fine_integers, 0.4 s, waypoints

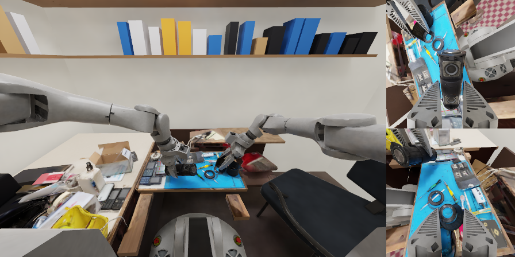R 376 -146 47, 8 54 -84, 99 -13 1, 74. L 282 101 89, 27 -16 -95, -90 30 -31, 71. Base. Camera -239 24 607, 89 0 -46, -1 -100 0
37594,-14638,4669,-20223,-17875,-6107,7367,28238,10090,8906,-17314,24260,-4374,7075,0,0,0

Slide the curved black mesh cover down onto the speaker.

37683,-14727,7694,-20300,-17805,-6123,4538,28434,10039,9258,-17615,24047,-4719,4521,-1,0,1
